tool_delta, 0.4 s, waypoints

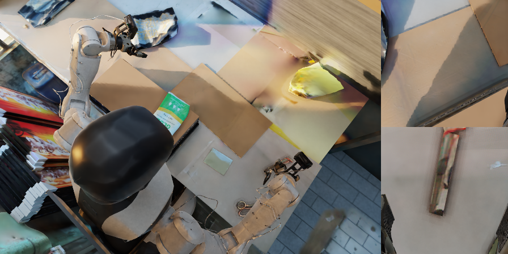R 445 1069 99, 41 81 41, 63 7 -77, 101. L -230 929 668, 74 58 35, 42 1 -91, 120. Camera 1198, 0 96 27, 100 0 0

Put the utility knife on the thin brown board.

R491490552482469517499
